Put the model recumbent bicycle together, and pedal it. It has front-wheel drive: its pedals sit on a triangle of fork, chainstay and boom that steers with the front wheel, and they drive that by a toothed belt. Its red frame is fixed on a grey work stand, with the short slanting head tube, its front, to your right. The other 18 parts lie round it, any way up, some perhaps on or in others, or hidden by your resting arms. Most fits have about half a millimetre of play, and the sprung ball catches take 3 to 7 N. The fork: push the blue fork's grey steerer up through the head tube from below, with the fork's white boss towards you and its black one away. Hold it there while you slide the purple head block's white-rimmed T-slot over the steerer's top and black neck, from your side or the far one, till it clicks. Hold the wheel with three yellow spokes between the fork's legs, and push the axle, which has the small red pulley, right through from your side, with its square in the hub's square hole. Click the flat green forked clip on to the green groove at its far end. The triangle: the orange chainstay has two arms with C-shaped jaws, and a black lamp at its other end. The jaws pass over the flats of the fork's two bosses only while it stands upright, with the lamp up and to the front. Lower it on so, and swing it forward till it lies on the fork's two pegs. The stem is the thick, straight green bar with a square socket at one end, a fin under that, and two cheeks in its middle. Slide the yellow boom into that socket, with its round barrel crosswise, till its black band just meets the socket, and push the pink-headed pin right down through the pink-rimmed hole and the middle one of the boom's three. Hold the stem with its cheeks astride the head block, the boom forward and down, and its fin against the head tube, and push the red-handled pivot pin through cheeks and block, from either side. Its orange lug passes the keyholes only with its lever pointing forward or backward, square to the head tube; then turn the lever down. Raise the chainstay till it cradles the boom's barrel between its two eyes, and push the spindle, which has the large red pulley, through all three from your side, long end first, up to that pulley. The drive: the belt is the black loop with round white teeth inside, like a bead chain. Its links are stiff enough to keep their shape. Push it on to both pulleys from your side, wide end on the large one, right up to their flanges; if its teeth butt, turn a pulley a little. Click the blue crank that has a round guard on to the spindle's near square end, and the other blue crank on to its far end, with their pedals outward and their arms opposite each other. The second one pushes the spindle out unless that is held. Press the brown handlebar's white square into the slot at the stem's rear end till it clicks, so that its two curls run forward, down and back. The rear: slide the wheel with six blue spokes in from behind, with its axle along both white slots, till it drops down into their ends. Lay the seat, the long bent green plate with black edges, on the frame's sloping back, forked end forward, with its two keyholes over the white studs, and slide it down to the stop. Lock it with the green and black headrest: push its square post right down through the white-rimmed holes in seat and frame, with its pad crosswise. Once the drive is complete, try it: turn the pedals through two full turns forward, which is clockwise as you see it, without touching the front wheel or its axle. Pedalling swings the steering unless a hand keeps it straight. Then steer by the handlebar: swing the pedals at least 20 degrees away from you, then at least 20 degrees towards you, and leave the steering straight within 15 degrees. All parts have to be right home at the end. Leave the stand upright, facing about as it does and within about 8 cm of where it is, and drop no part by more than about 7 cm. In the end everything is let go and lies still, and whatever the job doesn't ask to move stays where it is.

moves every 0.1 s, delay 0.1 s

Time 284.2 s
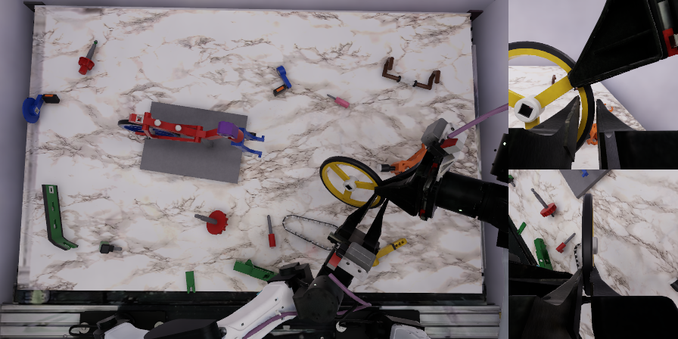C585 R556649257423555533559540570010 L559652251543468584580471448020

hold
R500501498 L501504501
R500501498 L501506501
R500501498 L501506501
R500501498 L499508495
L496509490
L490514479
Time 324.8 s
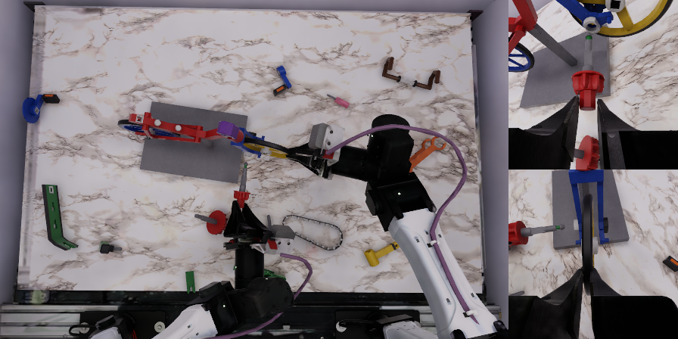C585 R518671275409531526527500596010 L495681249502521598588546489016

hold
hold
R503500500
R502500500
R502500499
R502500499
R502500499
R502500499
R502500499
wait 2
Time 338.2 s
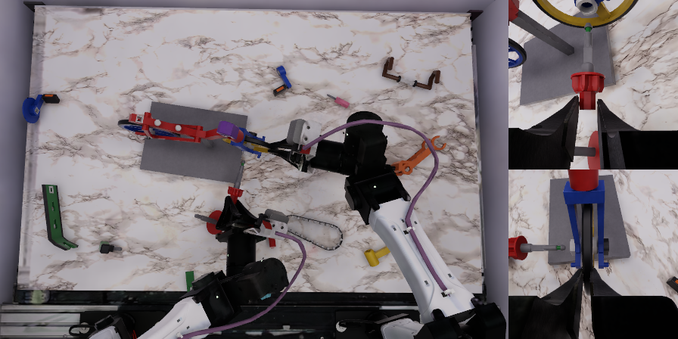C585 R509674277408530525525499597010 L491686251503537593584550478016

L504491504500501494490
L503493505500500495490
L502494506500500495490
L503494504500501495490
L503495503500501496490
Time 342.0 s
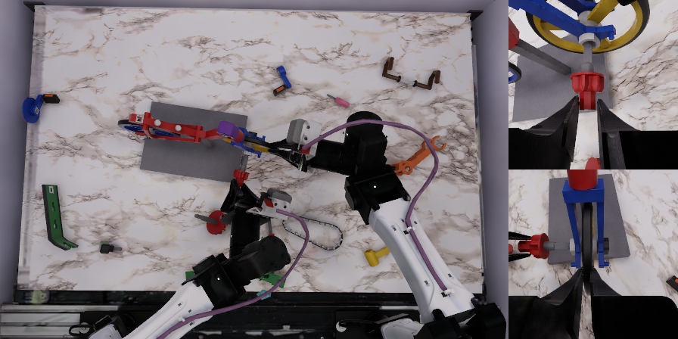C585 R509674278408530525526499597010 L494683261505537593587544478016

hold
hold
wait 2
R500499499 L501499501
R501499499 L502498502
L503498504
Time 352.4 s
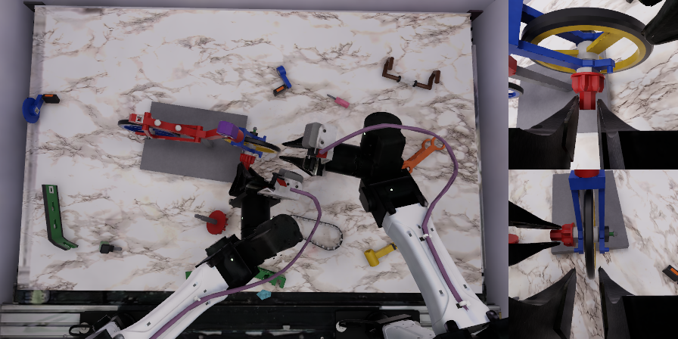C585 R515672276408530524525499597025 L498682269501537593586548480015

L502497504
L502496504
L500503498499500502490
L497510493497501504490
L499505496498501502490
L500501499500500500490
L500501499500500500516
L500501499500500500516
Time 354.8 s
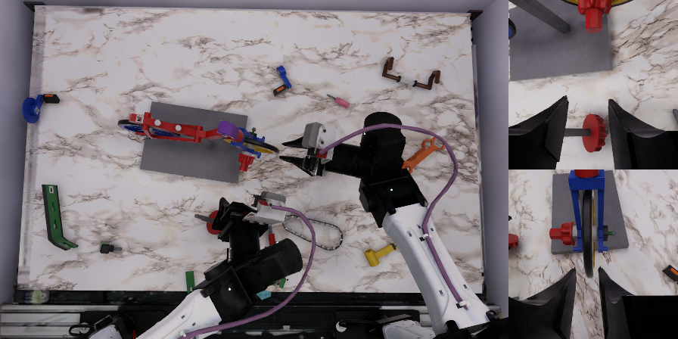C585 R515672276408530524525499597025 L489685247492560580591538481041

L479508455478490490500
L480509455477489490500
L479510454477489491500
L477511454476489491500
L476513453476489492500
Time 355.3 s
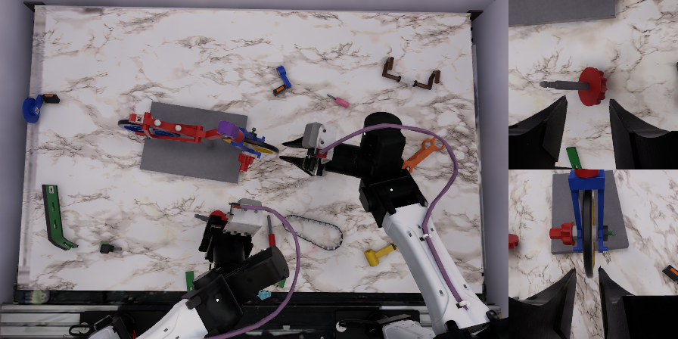C585 R515672276408530524525499597025 L483688234491578563596523484041

L473515452475489493500
L472516452475489494500
L472516452475489494500
L473516451475489494500
L474515451475489494500
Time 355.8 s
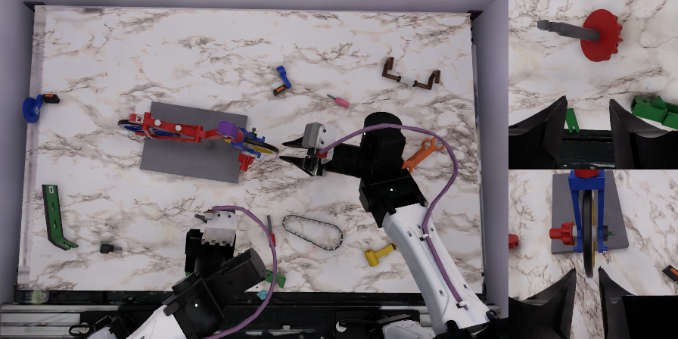C585 R515672276408530524525499597025 L475692221493591540599511492041

L475514452475489494500
L481510462480492496500
L483509465482492496500
L486508467483494496500
L484508467484494497500
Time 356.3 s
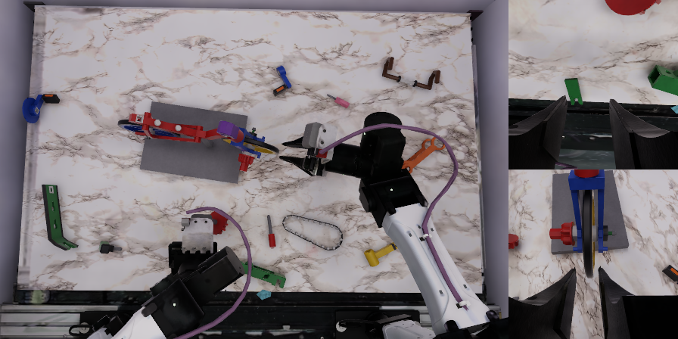C585 R515672276408530524525499597025 L470695211496598522600504500041

L486506472486495498500
L488505475488495498500
L489505477489496499500
L488505478489496499500
L489504479490496499500
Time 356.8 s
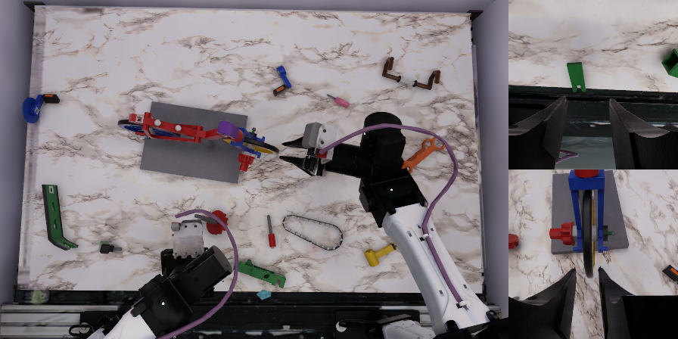C585 R515672276408530524525499597025 L467697205500599510600500505041

L488504479490496500500
L488504479490496500500
L489504480490497500500
L490503483492497501500
L491502485493498501500
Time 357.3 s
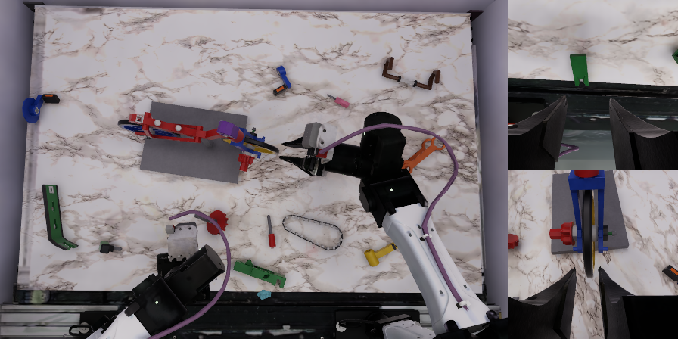C585 R515672276408530524525499597025 L465698203502600505600498508041

L492501486494499502500
L492501487495499502500
L492501487495499502500
L492501487495499502500
L493501489495499502500
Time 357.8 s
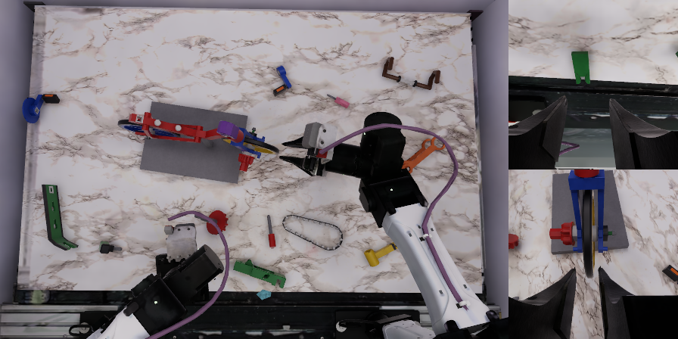C585 R515672276408530524525499597025 L464698201501600503600499508041

L495501492497499501500
L497501496
L499501498
hold
hold
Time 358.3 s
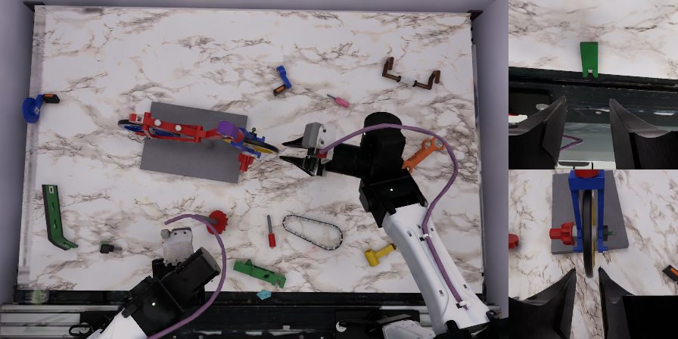C585 R515672276408530524525499597025 L463698199500600500600500509041

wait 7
L501509501
L501517501502501500500
L501521501
L502521502
L504518504
L503517503
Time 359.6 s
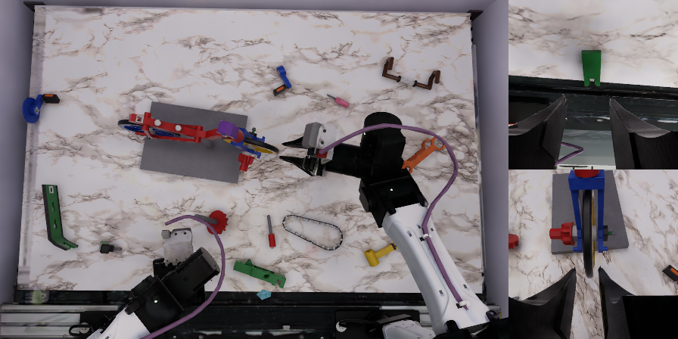C585 R515672276408530524525499597025 L463704199500600500600500510041

L502515503
L501513502
L501513502
L500513502
L500512501
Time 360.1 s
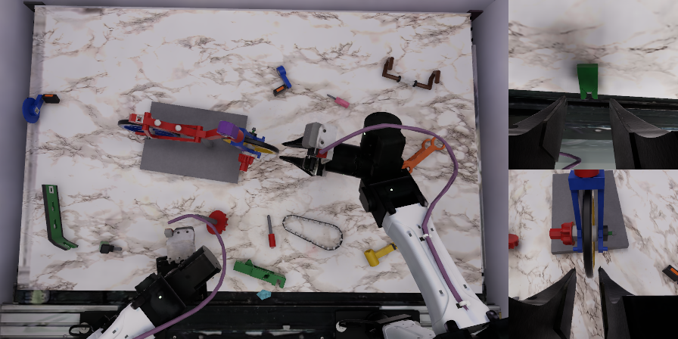C585 R515672276408530524525499597025 L463708199501600501600499510041

L500509501
L500506501
L499505501
L499504500
L498504500
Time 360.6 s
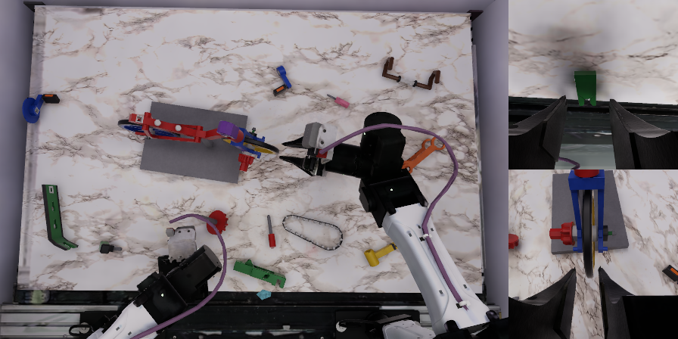C585 R515672276408530524525499597025 L463709199501600501600499509041

L498502500
L499501501
hold
L499500500500500501460
L500500500500500500460
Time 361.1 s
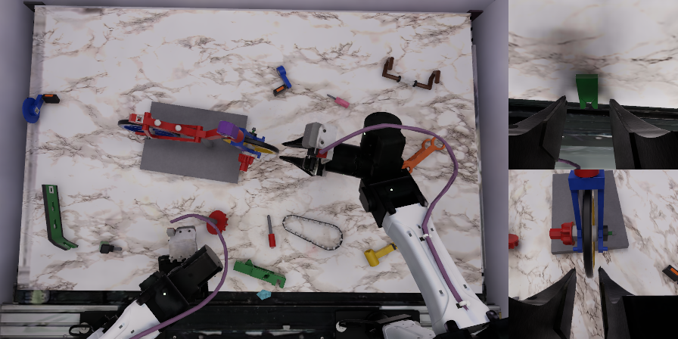C585 R515672276408530524525499597025 L463710199500600501600500509029

L500500500500500500472
L500499500500500500484
L500499500500500500484
L500499500500500500484
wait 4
L501485501
L502470502501500500490
L502468502
L509462511509503499490
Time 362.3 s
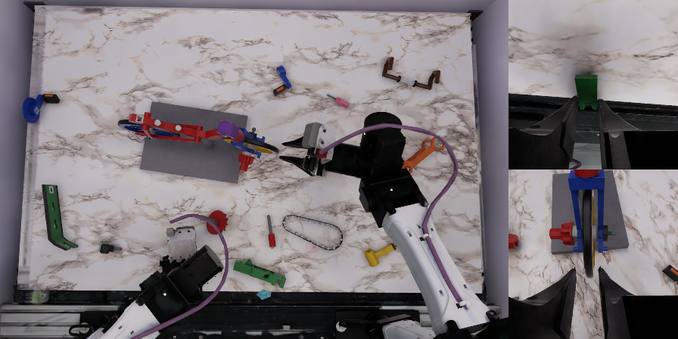C585 R515672276408530524525499597025 L463707199499600501600501509018

L512463516514505501490
L509471514513505502490
L512468521516505502490
L511467524518504502490
L510471520515504502490
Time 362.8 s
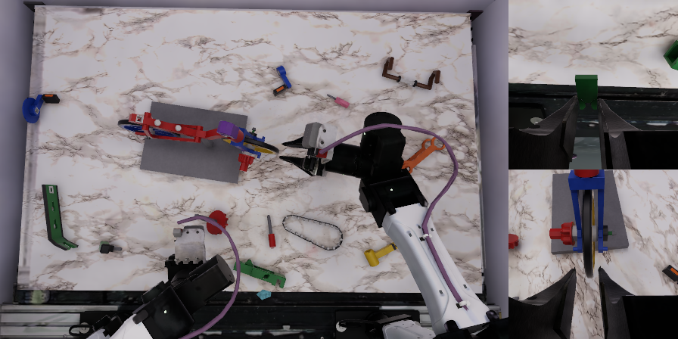C585 R515672276408530524525499597025 L468696205499599516600501501018

L513468523517505501490
L512467525519505502490
L510472521516504502490
L513469525518505502490
L513469527519505504490
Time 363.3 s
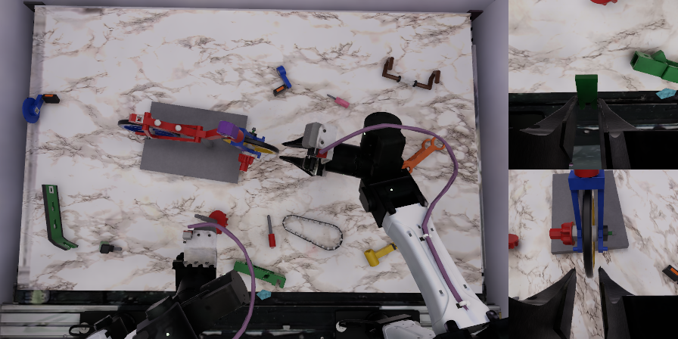C585 R515672276408530524525499597025 L474686211501594535600500495018

L510474523516505504490
L513469525518507504490
L512467527520507504490
L511471524517506504490
R504485502499502498500 L514467526519507503490
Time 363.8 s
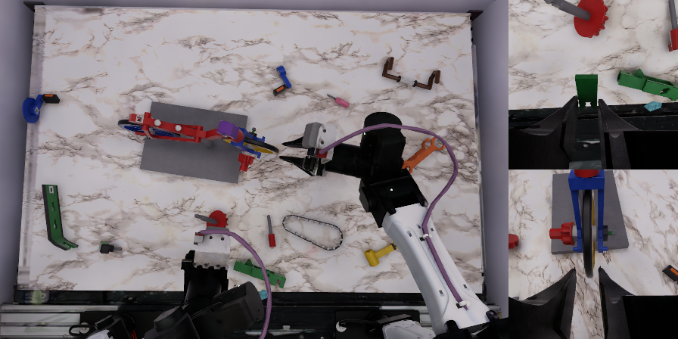C585 R515672276408530524525499597025 L480676218502585552599504489018

R508471503499504496500 L515465529521508504490
R508453500496505494500 L520458533525509503490
R506438496496504493500 L524453536527510503490
R501433482493502493500 L525451538528509502490
R496436470491499493500 L525450538529509502490
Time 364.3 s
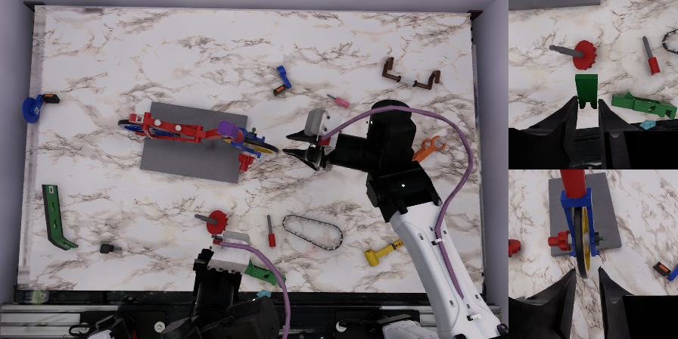C585 R517658279411535527530501596025 L486665226506572569597511480018

R491447455486497494500 L525449538529509502490
R485456445482494494500 L526447538529509502490
R484465440480493495500 L526447536528508501490
R486469441480493496500 L525449534527508500490
R490477448482495496500 L522454528523506500490
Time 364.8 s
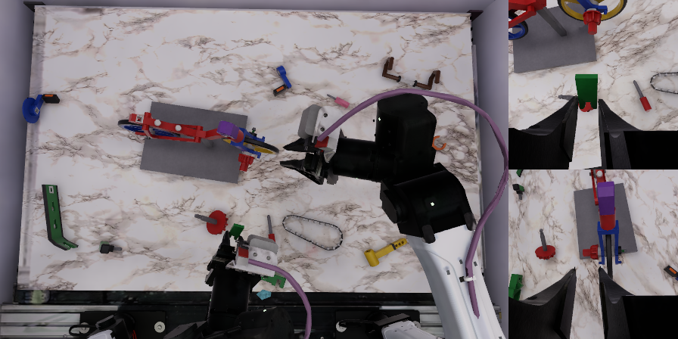C585 R512641267411543517525512596025 L494653237513550585594521473018

R493483452482495497500 L516464521517504499490
R494485457484496498500 L509475514512502499490
R494486461487496499500 L505482510508500499490
R494487467489496500500 L503487507506500499490
R494487470491496501500 L502489506504499499490
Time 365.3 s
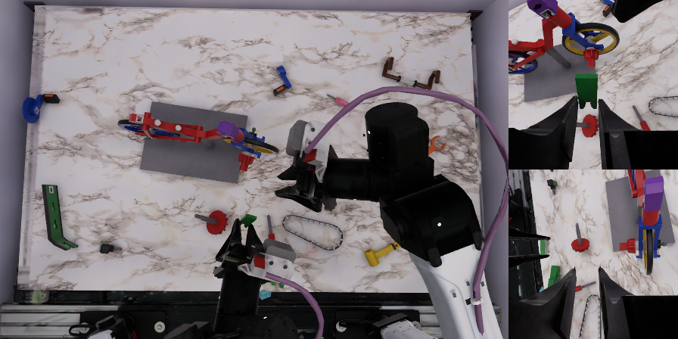C585 R510638255413548507522527594025 L497646241517540590593525472018

R495484473493496501500 L502490505504499498490
R495485475494496502500 L502492504503499498490
R495484476494496502500 L502493503502499498490
R494485476494496503500 L501496502
R494484476495496503500 L500497501
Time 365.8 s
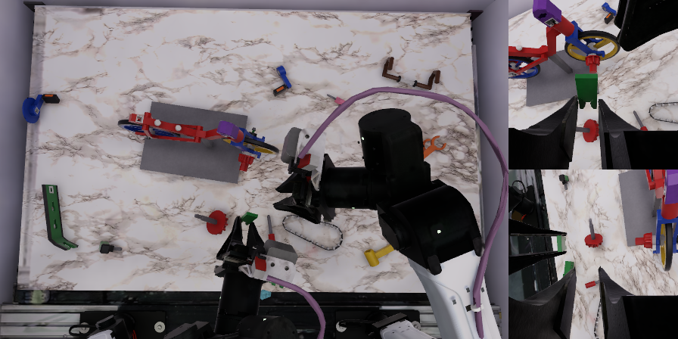C585 R509637251413550503522533592025 L498644242517537591593525473018

R494485477495496503500 L501498501
R494485480497496503500 L501498500
R495484482498496504500
R496484484499496504500
R496485485499496504500
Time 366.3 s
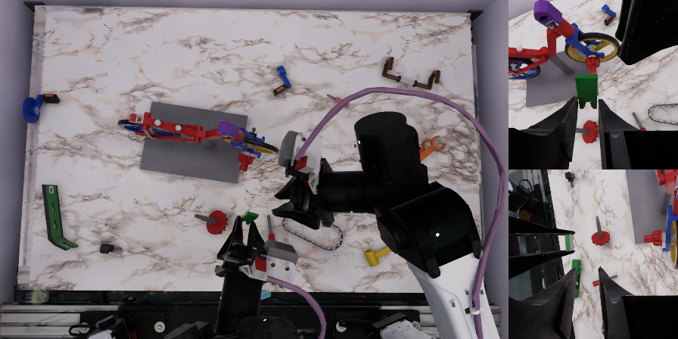C585 R509636249413550501522536591025 L498644242517537592593524473018

R496485485499496504500
R496485486500496504500
R496487487500497503500
R497490490500498502500
R499493493
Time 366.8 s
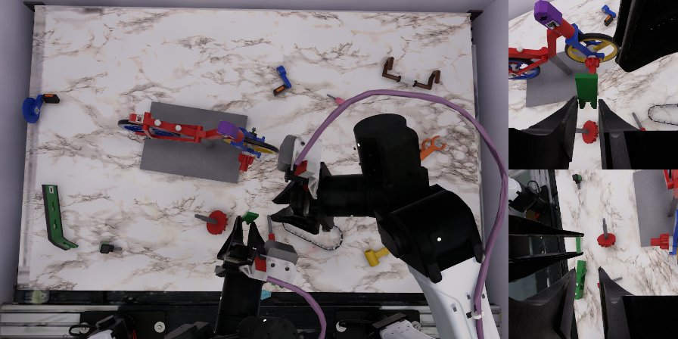C585 R508634246412548498518537591025 L498644242517537592593524473018

R501496497
R501499500
R501502502
R500502503
R500502503
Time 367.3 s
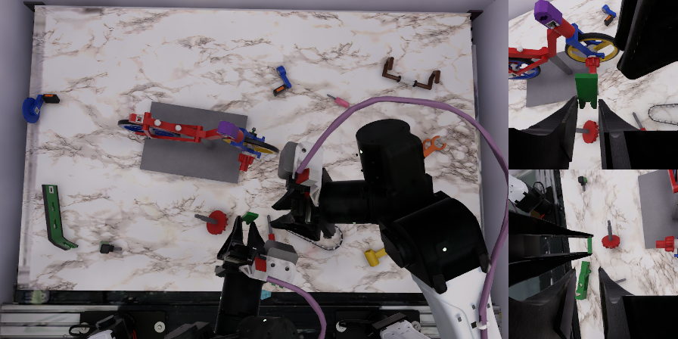C585 R508632245412547497517537591025 L498644242517537591593524473018

R500502503
R500503503
R500503502
R500503502
R500503502
R500503502
R500503502
R500503502
R500502502
R500503502
R500502502
R493507502500500500495
R487510501500500500495
R482513501
R482510500
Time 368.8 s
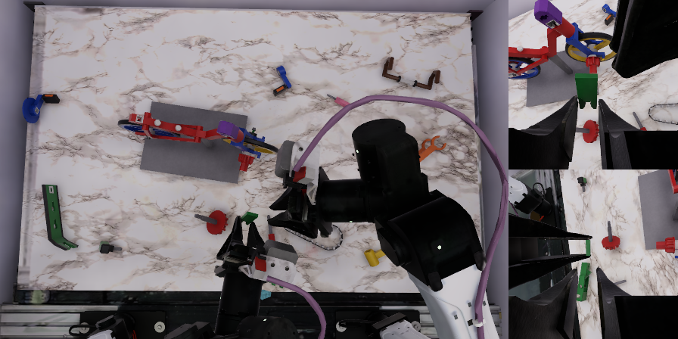C585 R505635245412547496517539591020 L498644242517537591593524473018

R484506502502500501500
R488504503503500501500
R490504503
R490505501
R490505501
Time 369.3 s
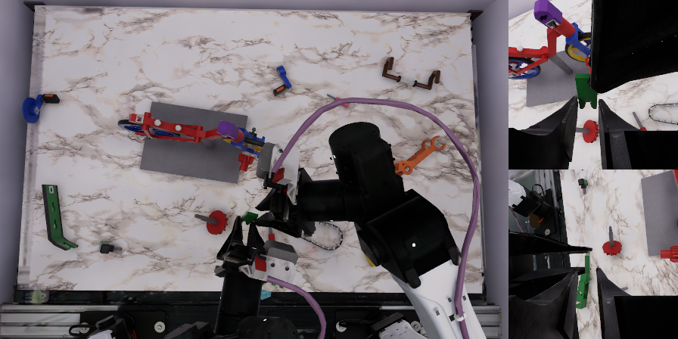C585 R501636245412547496516538591020 L498644242517537591593524473018

R490506500
R493504501
R495503501
R497502501
R498501501
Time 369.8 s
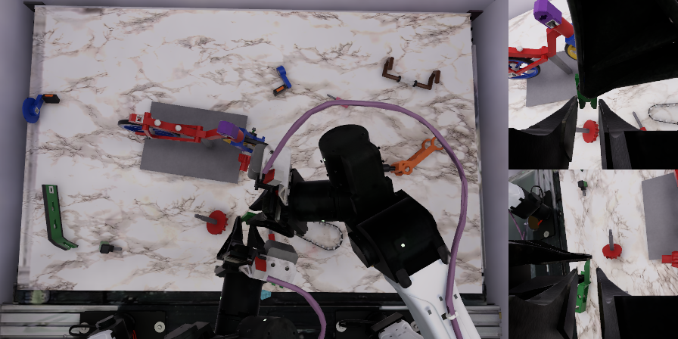C585 R499637245412546497516537591020 L498644242517537591593524473018

R498502500
R498502500
R498502500
hold
hold
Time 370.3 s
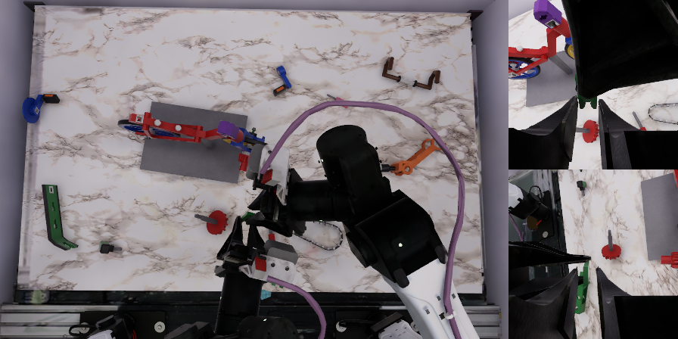C585 R498638245412547497516537591020 L498644242517537591593524473018

hold
R501499499500500501480
R501499499500500501480
R501499499500500501488
R502499501
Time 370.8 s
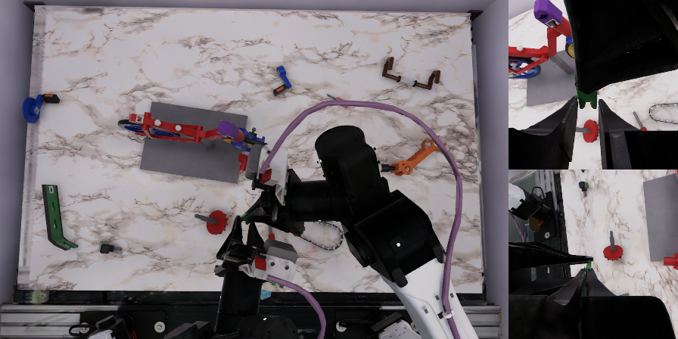C585 R498638245411546496516539591004 L498644242517537591593524473018

R502499502
R502499502
R502499501
R502499501
R502499501
R501499501
R501499501
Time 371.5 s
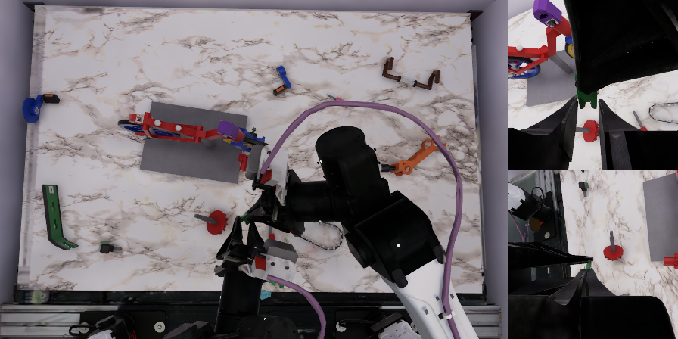C585 R498638245411546497516538591004 L498644242517537591593524473018

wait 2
L501499500
L501500499500501500490
L501500499500501500516
L501501499500501500516
L501501499500501500515
hold
R499499498497501500496 L500502498
R499499498497501500496 L499502498
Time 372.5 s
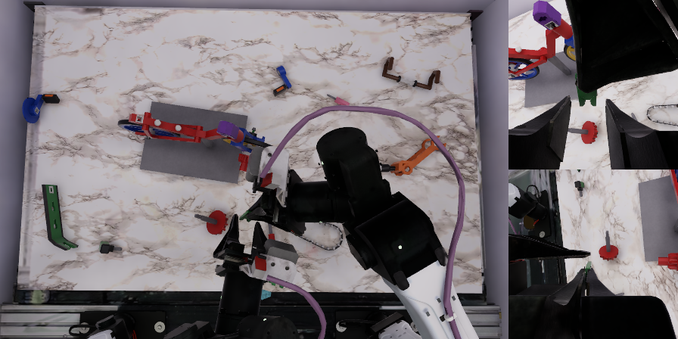C585 R498638245412547498516535592004 L498644242517537591593523473033

R499499498497501500496 L499502498
L498500493
L497498488
L495493475
L490488466
R508501513502504499496 L487487473
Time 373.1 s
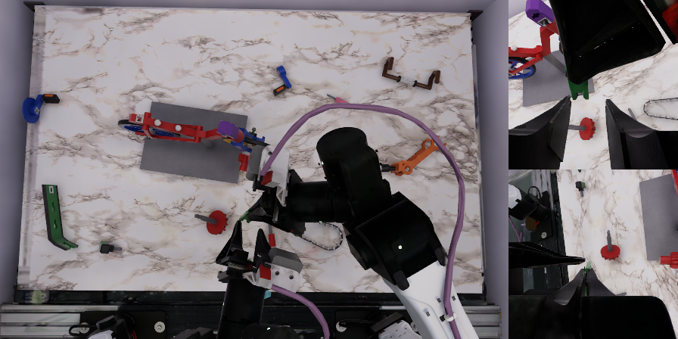C585 R498638245412547498517536592004 L500644238520538590592524469033

R515503526506508497496 L486487486501496500500
R518504533508509496496 L485492498501494500500
R520506541511510495496 L487496502501494501500
R518507545513509495496 L489496502501495501500
R516508547515507496496 L491496502501496501500
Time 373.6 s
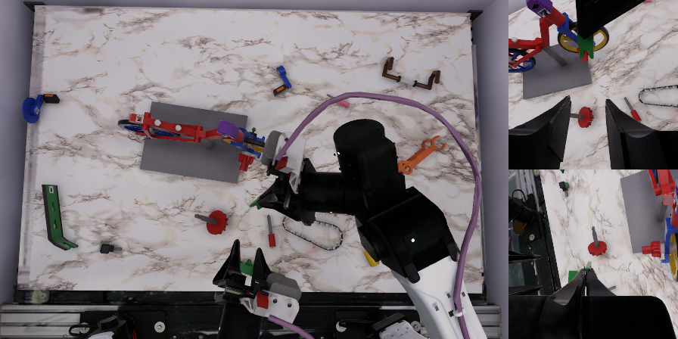C585 R504639253414550509528531591004 L499642232520538590592524469033

R513514552516506496496 L493508510503497502500
R511519555516504495496 L495521519505498504500
R508521554516502495496 L496531523506499505500
R505524554516500495496 L499537527507501507507
R502525553517499496496 L503535527508502505507
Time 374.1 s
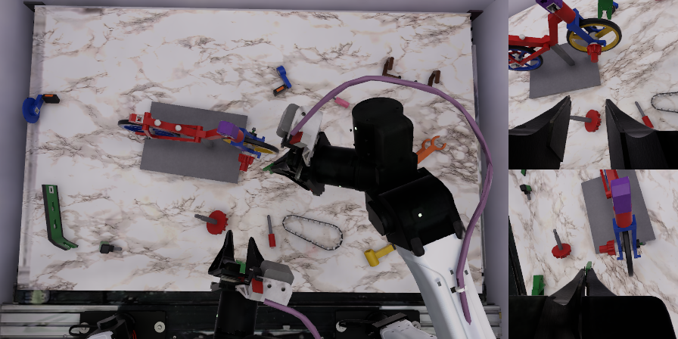C585 R509643267417551521534519592004 L496648236515536592592528474034

R500522549517498497496 L506530526508503503505
R496525546517497496496 L507531527508503503500
R493529542515495496496 L510534528508504504500
R491530538513495496496 L510536527507505505500
R490530531510495496496 L510541527507505507505
